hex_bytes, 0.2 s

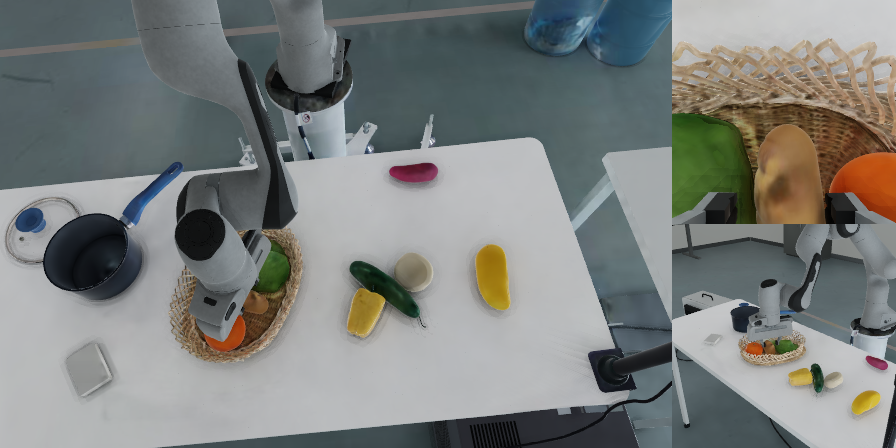R -216 824 264, -1 100 1, -37 0 -93, 49. Camera 895, -5 89 45, 100 5 0

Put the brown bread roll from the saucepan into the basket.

82A7DE65E8008008005BB
